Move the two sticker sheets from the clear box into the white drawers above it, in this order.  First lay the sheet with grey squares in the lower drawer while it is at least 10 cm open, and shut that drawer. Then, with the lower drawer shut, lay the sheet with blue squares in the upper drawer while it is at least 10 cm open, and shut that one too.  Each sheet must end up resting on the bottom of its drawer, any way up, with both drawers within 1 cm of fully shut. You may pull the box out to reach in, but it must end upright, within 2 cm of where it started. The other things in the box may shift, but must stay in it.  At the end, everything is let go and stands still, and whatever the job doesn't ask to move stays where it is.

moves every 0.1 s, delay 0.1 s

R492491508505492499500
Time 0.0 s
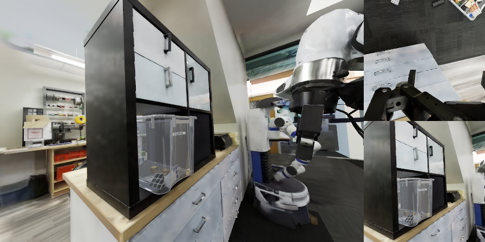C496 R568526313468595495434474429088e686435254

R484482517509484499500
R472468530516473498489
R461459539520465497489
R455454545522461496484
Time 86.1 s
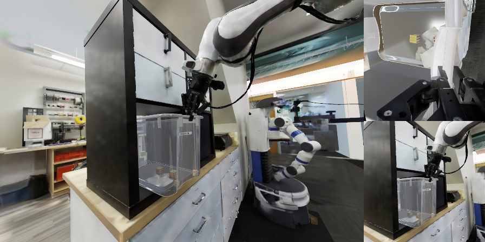C496 R510495370467590528570543444016e633431287

R478499509498497500490
R484499505498497499490
R489499502497497499490
R492499499497497499490
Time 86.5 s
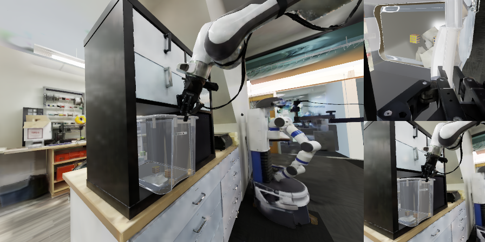C496 R506495373467590529570544444016e628433290

R494499497497496499490
R496499497497496500490
R496499496497496500490
R497499496498497499523
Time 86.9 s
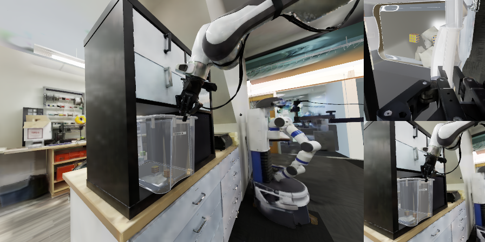C496 R505495374467590527571543444016e627434291

R497499496499498499523
R501488493500499500523
R507478491500499500515
R517468488500500500506
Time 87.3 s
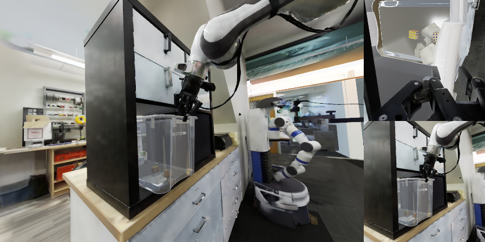C496 R503494373466591526572542445035e626434291

R526462484
R538465477500501500509
R548470471500501500509
R556479466500501499516
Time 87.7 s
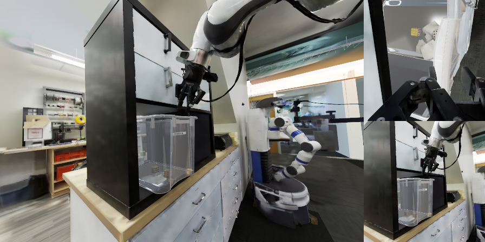C496 R507484369466590525572543446044e631432288

R561487462500501499508
R558493465500501499512
R552497469
R540501477
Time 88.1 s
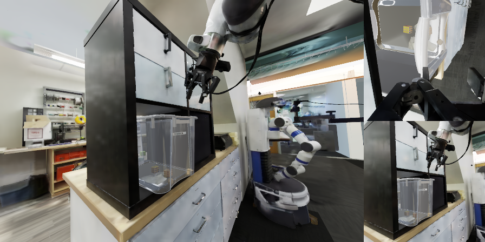C496 R517478362466591524572542446057e641429282

R529505485
R520507490
R516507494
R513506495
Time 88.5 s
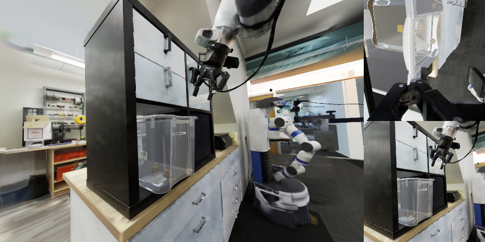C496 R524477358466591524573542445061e648427278

R513504496
R511503497
R508502497
R504502499
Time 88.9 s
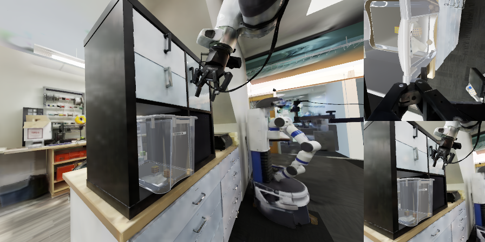C496 R526478357467591524573541445061e649427277

hold
R497501501
R497501501
R497500502
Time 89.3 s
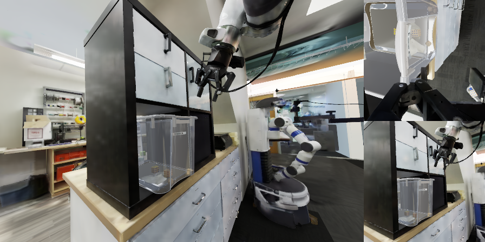C496 R527478356467591525572542445061e651427276

R498500502
R498500502
R498500502
R499500502
R499500502
R499500502
R499500502
R498500502
R498499501
R498499501
R499498501
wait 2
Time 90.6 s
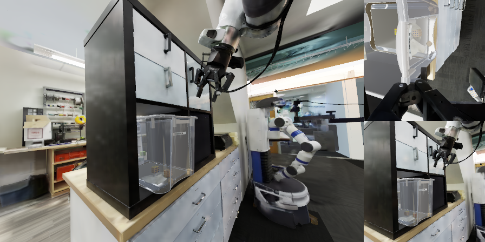C496 R527479357466591526572542445061e651427277

hold
hold
hold
hold
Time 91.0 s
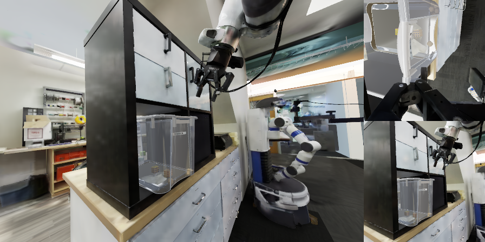C496 R527478357466591526572542445061e651427277

done
